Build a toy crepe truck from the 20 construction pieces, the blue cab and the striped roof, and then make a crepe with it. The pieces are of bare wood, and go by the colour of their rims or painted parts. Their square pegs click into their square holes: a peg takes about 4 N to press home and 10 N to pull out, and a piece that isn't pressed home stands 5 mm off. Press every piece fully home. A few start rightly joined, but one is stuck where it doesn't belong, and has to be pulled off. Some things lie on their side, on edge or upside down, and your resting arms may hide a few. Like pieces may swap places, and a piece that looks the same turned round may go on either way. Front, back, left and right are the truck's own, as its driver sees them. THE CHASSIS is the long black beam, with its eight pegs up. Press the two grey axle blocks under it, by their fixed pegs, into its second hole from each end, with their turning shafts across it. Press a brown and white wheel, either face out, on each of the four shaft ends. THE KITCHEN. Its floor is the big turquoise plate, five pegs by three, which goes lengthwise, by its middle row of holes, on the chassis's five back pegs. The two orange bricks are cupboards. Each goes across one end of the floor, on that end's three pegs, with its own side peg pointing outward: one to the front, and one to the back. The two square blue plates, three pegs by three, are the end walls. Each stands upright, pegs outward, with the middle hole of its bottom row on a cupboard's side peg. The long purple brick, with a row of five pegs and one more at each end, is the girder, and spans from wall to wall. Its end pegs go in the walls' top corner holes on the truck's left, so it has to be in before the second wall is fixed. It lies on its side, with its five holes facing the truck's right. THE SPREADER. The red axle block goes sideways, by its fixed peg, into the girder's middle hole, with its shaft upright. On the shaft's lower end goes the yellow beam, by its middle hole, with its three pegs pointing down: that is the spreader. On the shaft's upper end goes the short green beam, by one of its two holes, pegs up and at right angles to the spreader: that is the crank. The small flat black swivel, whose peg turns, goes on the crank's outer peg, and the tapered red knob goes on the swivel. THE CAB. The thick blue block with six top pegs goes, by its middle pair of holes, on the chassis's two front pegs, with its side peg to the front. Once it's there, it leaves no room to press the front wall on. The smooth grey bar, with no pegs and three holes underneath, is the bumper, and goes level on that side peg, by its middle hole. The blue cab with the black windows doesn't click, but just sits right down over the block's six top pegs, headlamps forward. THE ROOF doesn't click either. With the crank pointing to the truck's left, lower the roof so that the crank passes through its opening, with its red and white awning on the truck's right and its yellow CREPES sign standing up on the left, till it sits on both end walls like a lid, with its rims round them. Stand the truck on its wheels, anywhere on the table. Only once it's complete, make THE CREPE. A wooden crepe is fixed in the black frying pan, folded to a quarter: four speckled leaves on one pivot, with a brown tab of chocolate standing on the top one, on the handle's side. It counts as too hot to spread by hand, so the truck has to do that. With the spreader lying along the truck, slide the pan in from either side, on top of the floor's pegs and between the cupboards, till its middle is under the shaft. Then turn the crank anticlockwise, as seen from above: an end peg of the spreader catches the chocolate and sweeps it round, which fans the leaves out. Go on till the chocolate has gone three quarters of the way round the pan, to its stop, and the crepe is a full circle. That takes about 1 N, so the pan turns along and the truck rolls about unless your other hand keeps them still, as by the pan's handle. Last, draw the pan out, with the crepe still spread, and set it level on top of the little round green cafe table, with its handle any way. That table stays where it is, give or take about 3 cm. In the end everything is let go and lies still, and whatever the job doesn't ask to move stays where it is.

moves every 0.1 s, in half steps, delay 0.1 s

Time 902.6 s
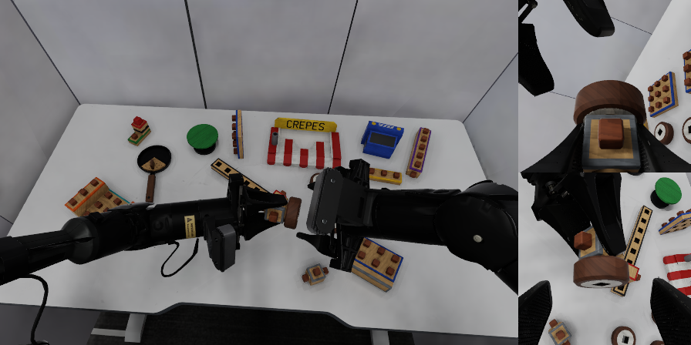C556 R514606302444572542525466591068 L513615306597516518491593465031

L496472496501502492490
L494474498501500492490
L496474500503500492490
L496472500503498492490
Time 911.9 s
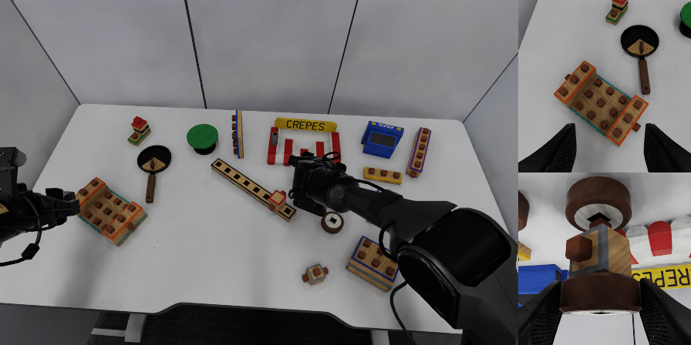C556 R538657357529572563409502541051 L413616317493575566600505505046

L501498490496496496500
L500496494
L498496498
L498494498
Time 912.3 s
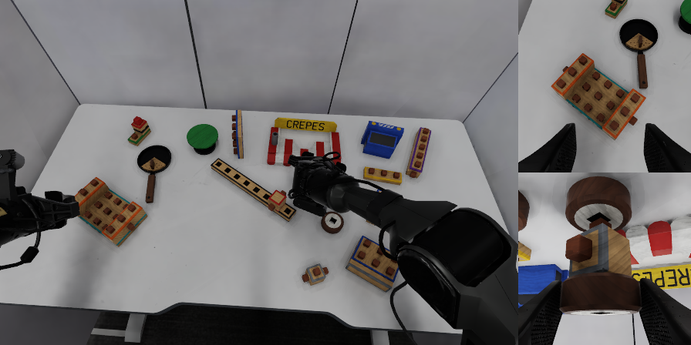C556 R538657357529572563409502541051 L413616315494576565600503506046

L498494498
L498496498
L498496500
hold
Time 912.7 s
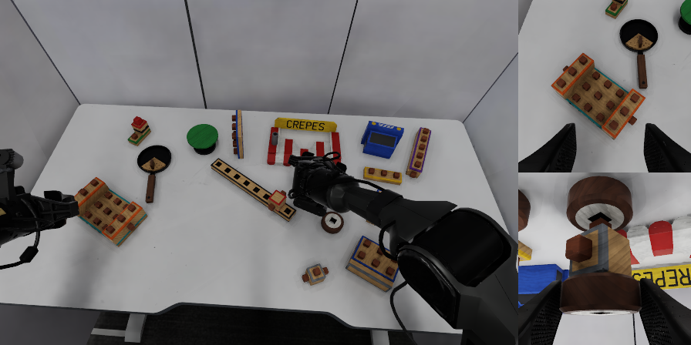C556 R538657357530572563409502541051 L413616315494576565600503507046

hold
hold
hold
hold
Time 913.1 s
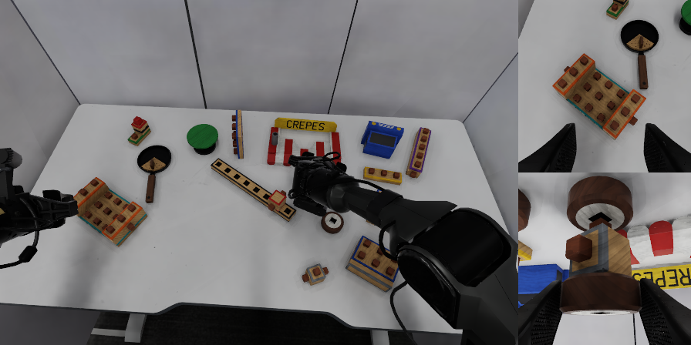C556 R538657357530572563409502541051 L413615315493576565600503507046

hold
R498502498
hold
hold
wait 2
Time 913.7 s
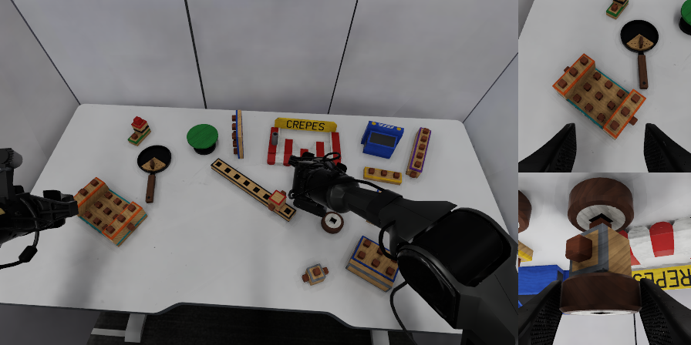C556 R538657357530572563409502541051 L413615315493576565600503507046

R498502500
hold
R498504500
hold
R498504500
R498506500
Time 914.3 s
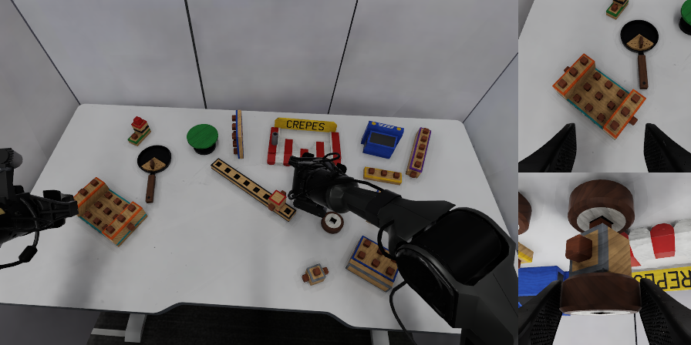C556 R538658357530572563409502541051 L413615315493576565600503507046

R498504500
hold
hold
hold
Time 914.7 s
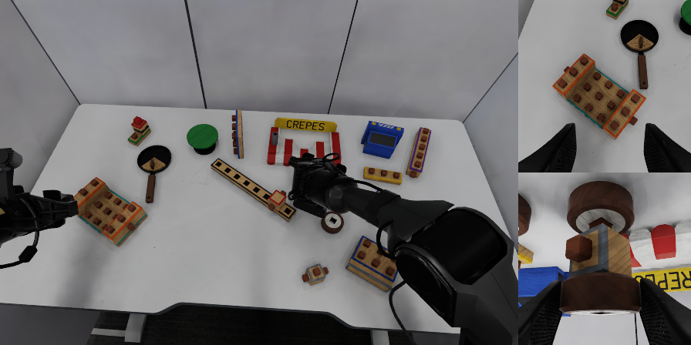C556 R539658357530572563409502542051 L413615315493576565600503507046

hold
R498506500500502500490
R500508498502504502490
R500524494498504502490
R497536490494504504490
R497544486492504505490
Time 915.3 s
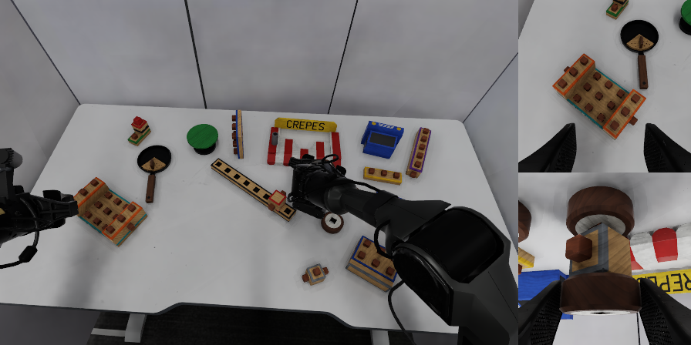C556 R539659357531571563410501543051 L413615315493576565600503507046

R497552482488504505490
R497548484488502503490
R495544484488500503490
R498518496496498500490
